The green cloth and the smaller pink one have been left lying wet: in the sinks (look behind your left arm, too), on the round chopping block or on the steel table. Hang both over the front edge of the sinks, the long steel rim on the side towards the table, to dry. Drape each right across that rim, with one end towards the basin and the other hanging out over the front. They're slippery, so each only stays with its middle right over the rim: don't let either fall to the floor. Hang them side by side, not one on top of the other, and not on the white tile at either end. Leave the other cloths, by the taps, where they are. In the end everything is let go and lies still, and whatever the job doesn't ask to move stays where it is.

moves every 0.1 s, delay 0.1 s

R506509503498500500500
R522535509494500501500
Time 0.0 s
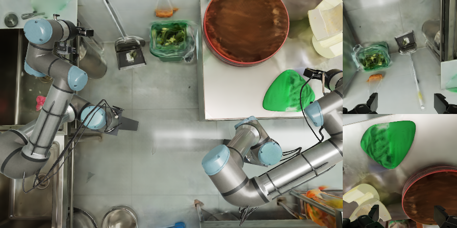C584 R644741319509588546401501517088 L393744370507589544402498518087

R541575515488499502500
R557621519481498503500
R548608516484498502500
R548638511479496502500
R533606506484497502500
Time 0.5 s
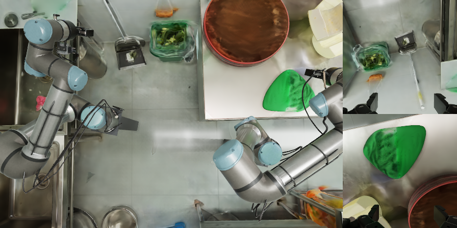C584 R656763323507593536401501516088 L393744370507589544402498518087

R529633498480496502500
R519603496485497502500
R514626486481495502500
R505635477479494502500
R502609478483495502500
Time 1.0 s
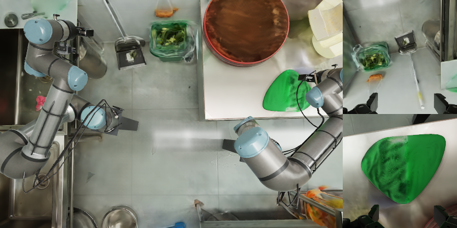C584 R664795323503598520401501512088 L393744370507589544402498518087

R496604474483495502500
R493580476487496501500
R494556482491497501500
R495535488494498500500
R497519493497499500500
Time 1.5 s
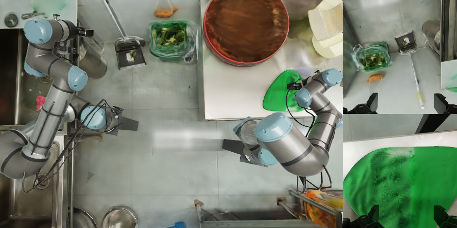C584 R663827316500600502400500507088 L393744370507589544402498518087

R498510496
R499505498
R499503499
hold
hold
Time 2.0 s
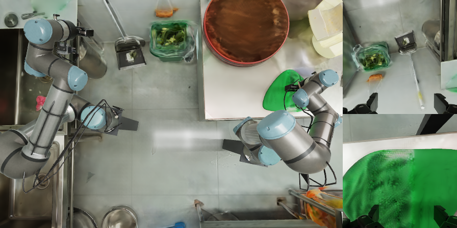C584 R663831315500600501400500507088 L393744370507589544402498518087

hold
hold
hold
R500500500500500500483
R500501500500500500483
R500502500500500500483
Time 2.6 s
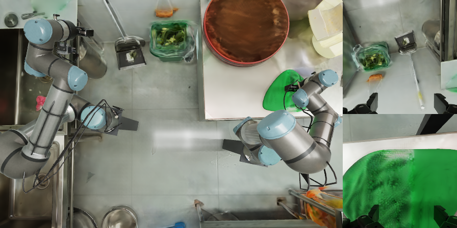C584 R663831315500600500400500507088 L393744370507589544402498518087

R500503500
R500504500500500500490
R500504500
R500504500
R500504500
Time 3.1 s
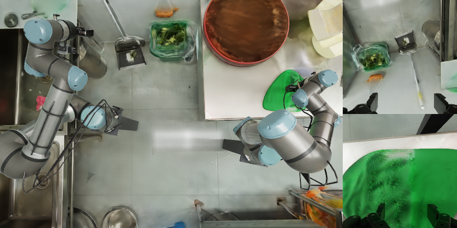C584 R663832315500600500400500507070 L393744370507589544402498518087

R500504500
R500504499
R500505499
R500505499500499501500
R500505500
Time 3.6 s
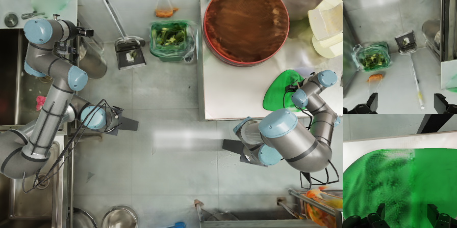C584 R663833315500600500400500506070 L393744370507589544402498518087

R500504500
R500504500
R500504500
R500504500
R500504500
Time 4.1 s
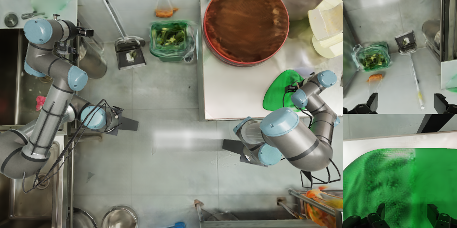C584 R663834315499600500400499506070 L393744370507589544402498518087

R500505499
R500505499
R500504499
R500504500
R501504500
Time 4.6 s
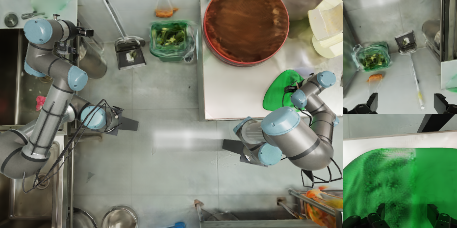C584 R662835315499600500400499506070 L393744370507589544402498518087

R501504500
R500503500
R500503500
R500504500
R500504500
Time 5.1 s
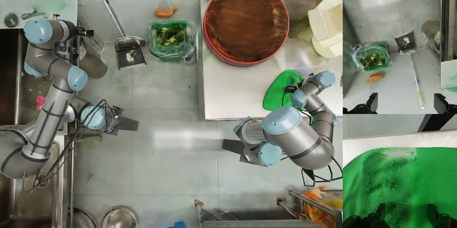C584 R663836315499600500400499506070 L393744370507589544402498518087

R500504500
R500504500
R500504500
R500505500
R500505500
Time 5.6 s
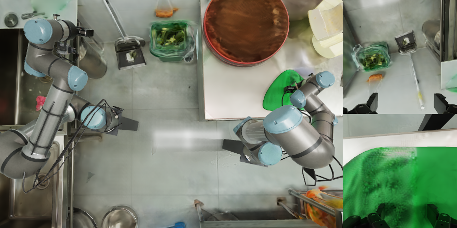C584 R663837315499600500400499506070 L393744370507589544402498518087

R500505500
R500504500
R500503500
R500503500
R500504500
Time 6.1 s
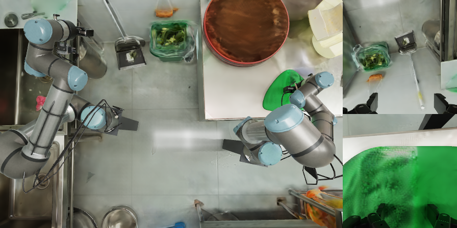C584 R663839315499600500400499506070 L393744370507589544402498518087

R500503500
R500500500
R500500500
R500499500
R500498500
R500497500
R500496500
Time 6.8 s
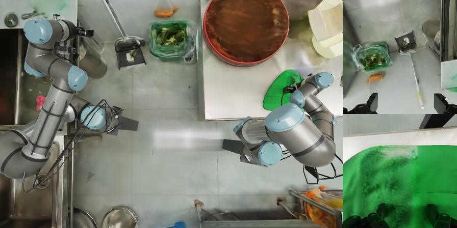C584 R663839315500600501400499506070 L393744370507589544402498518087

R501495500
R501495501
R501496501
R501497501
R501497501
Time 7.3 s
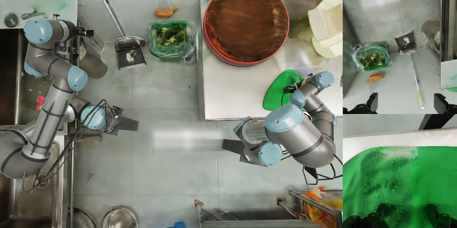C584 R663838315499600500400499506070 L393744370507589544402498518087

R501498501
R501498501
hold
R500499500500500500460
R500500500500500500460
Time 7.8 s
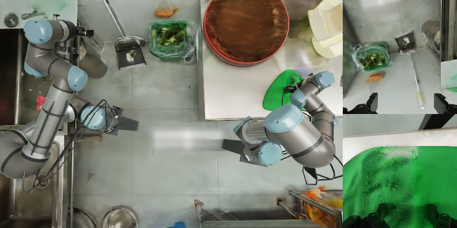C584 R663838315499600500400499506070 L393744370507589544402498518087

R500501500500500500460
hold
R500501500500500500460
R500501500500500500460
R499501499500500500466
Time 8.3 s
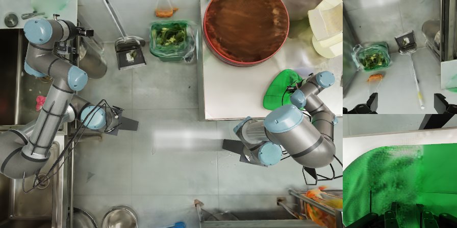C584 R663838315499600501400499506033 L393744370507589544402498518087

R499501499500500500468
R499501499500500500468
R499501499500500500468
hold
hold
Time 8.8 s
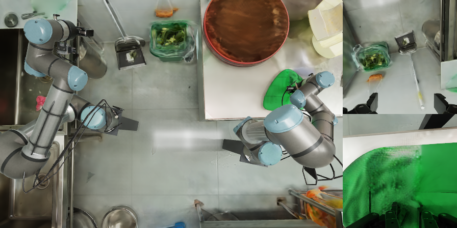C584 R663838315500600501400500506032 L393744370507589544402498518087

hold
hold
hold
hold
R500501500
hold
R500500500
hold
R500499500
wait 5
R494497500500503500490
R488495500500507500490
R483494500500510500490
R479493499500512500490
R482494500500511500490
R481495499500511500490
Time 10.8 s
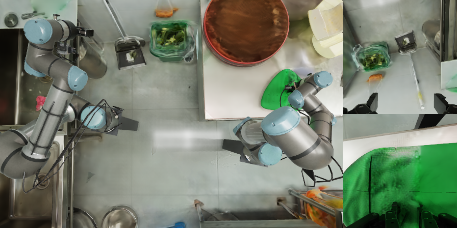C584 R660837315500600501401500513032 L393744370507589544402498518087

R480496500500512500490
R478497499500512500490
R476497499500513500490
R478498499500512500490
R478498499500513500490
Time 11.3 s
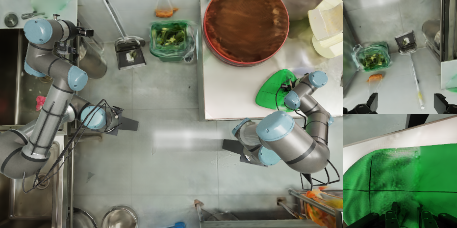C584 R654836315500600501403500525032 L393744370507589544402498518087

R477499500500513500490
R476499500500513500490
R475499500500514500490
R477499499500513500490
R477499499500513500490
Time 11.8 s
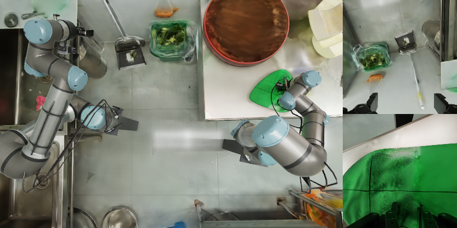C584 R647836316500600501408499538032 L393744370507589544402498518087

R477499499500513500490
R476499499500513500490
R476499499500513500490
R477499499500512500490
R477500499500513500490
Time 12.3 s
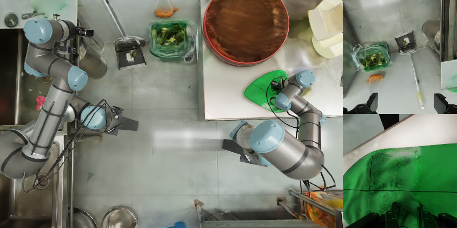C584 R640836316500600501413499549032 L393744370507589544402498518087

R477500499500513500490
R476500499500514500490
R476499500500514500490
R478499500500513500490
R478499500500513500490
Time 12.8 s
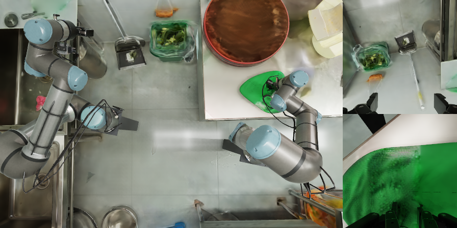C584 R633836316500600501421499562032 L393744370507589544402498518087

R477499499499513500490
R476499499499513500490
R475499499500513500490
R477499499500512500490
R477500499500513500490
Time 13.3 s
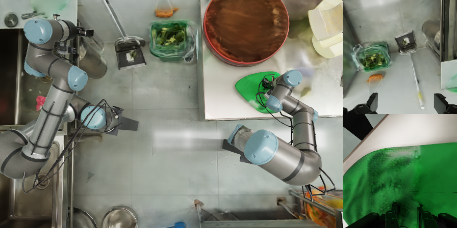C584 R626836316500600501430500571032 L393744370507589544402498518087

R477500499500513500490
R476500499500513500490
R476499500500514500490
R478499500500513500490
R477499500500513500490
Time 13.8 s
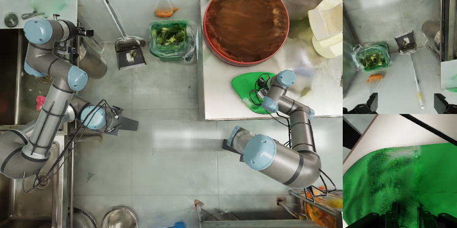C584 R619836316500600501441500581032 L393744370507589544402498518087

R477499499500513500490
R476499499500513500490
R475499499500513500490
R477499499500512500490
R477499499500513500490
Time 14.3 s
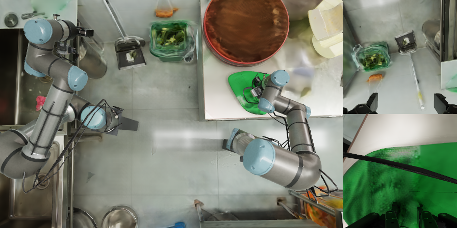C584 R612836316500600501453500588032 L393744370507589544402498518087

R477499499500513500490
R476499500500513500490
R476499500500514500490
R478499500500513500490
R478500500500513500490
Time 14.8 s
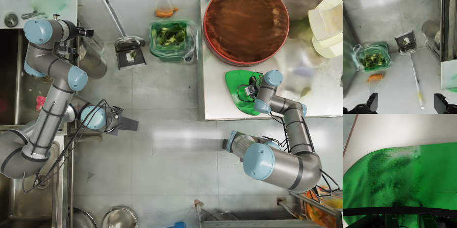C584 R605836316500600500465500594031 L393744370507589544402498518087

R479500500500512500490
R479500501500512500490
R480500501500511500490
R482499501500510500490
R483499501500509500490
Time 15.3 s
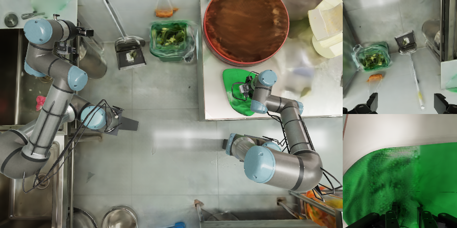C584 R598836316500600500477500597031 L393744370507589544402498518087

R486499501500508500490
R487500501500507500490
R489500501500506500490
R489501501500506500490
R490500501500505500490
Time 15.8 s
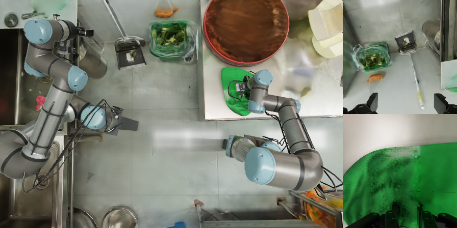C584 R594836317500600500486500599031 L393744370507589544402498518087

R491500501500505500490
R492500501500505500490
R493500501500504500490
R493500501501504500490
R494500501501503500490
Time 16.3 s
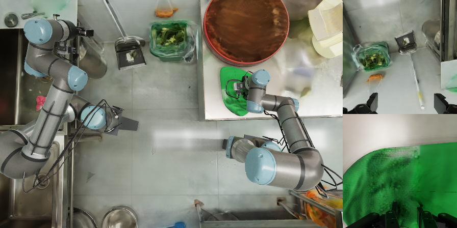C584 R592836317500600500491500600031 L393744370507589544402498518087

R494500501501503500490
R495500501
R495501500500503500490
R495501500
R495501500
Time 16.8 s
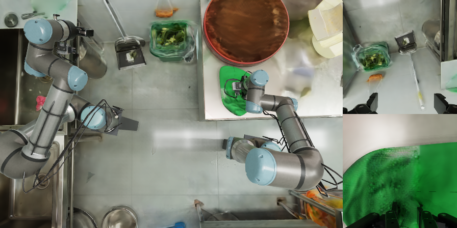C584 R590836317500600501494500600031 L393744370507589544402498518087

R495500500500502500490
R496500501500502500490
R496500501500503500490
R496500501
R496500501
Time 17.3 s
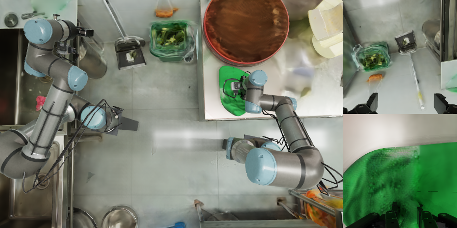C584 R589837317500600500496500600031 L393744370507589544402498518087

R496499501500502500490
R497499501
R498499501
hold
hold
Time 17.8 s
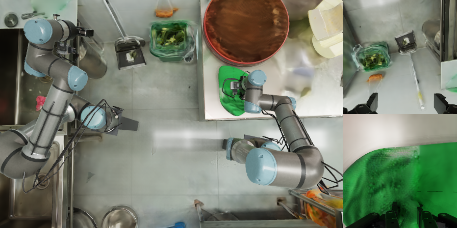C584 R588837317500600500498500600031 L393744370507589544402498518087

hold
hold
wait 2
R500500500500500500539
R500500500500500500539
R500500500500500500539
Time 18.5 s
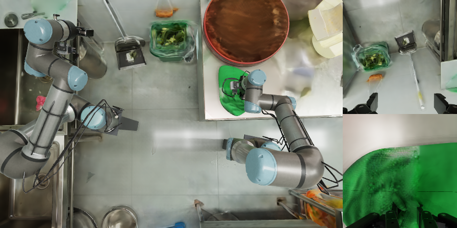C584 R588837317500600500499500600031 L393744370507589544402498518087

R500500500500500500539
R500500500500500500538
R500500500500500500522
R500500500500500500508
hold
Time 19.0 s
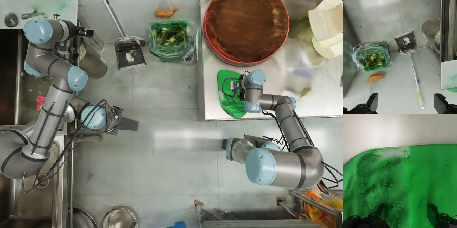C584 R588837317500600500499500600070 L393744370507589544402498518087

hold
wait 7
R500491500
R500481500
R503468501
R505458501
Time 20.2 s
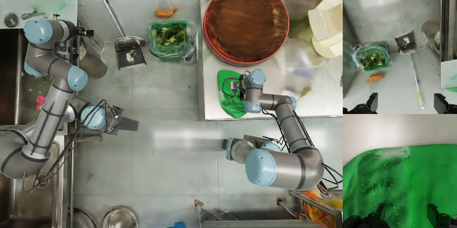C584 R588835317500600500499500600070 L393744370507589544402498518087

R515446500
R524437499
R527446498
R528457497
R526470496
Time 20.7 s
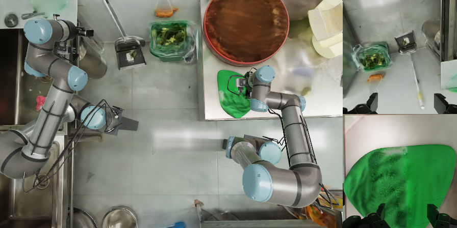C584 R592820317500600500499500600070 L393744370507589544402498518087

R525479496
R524485496
R523487497
R523488497
R520490497
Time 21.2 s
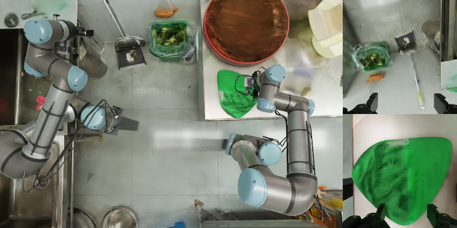C584 R599814315500600500499500600070 L393744370507589544402498518087

R521491497
R521492497
R523493497
R524493497
R524494497
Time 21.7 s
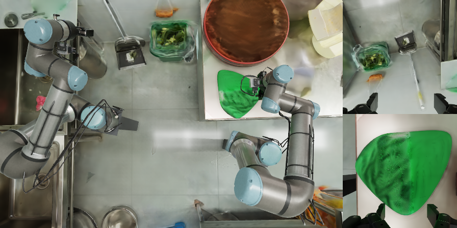C584 R606811314500600500499500600070 L393744370507589544402498518087

R524494496
R524494496
R522494497
R522494497
R522494497
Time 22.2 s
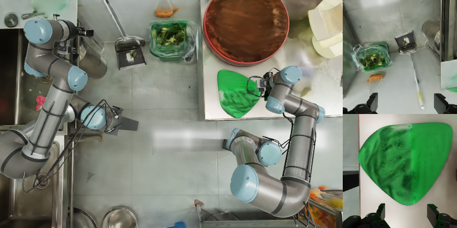C584 R612810313500600500499500600070 L393744370507589544402498518087

R523494496
R524494496
R525494496
R525494496
R525494496
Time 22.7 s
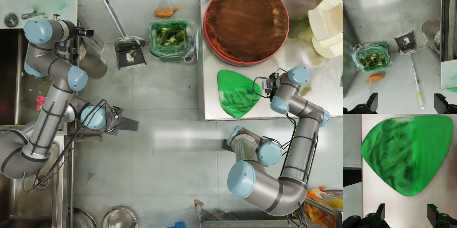C584 R619808312500600500499500600070 L393744370507589544402498518087

R522494497
R522494497
R522494497
R523494496
R524494496
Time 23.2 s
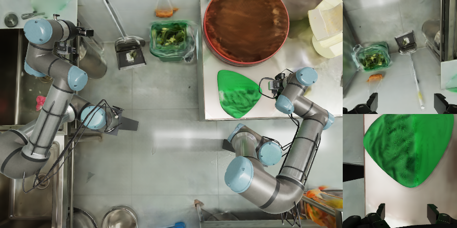C584 R626806310500600500499500600070 L393744370507589544402498518087

R524494496
R525494496
R525494496
R522494496
R522494496
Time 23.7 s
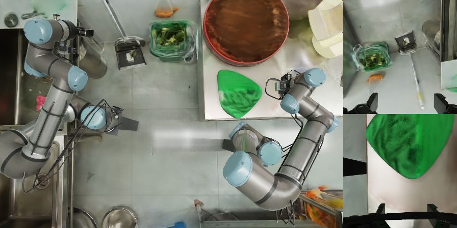C584 R633805309500600500499500600070 L393744370507589544402498518087

R522494496
R523494496
R524494496
R525494496
R525495496
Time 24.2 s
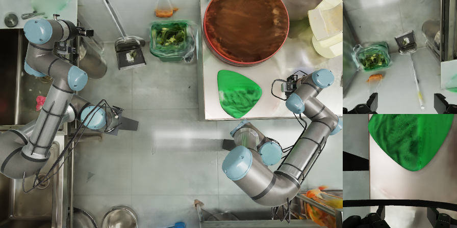C584 R639803308500600500499500600070 L393744370507589544402498518087

R525495496
R522495497
R522495497
R522495497
R523495496
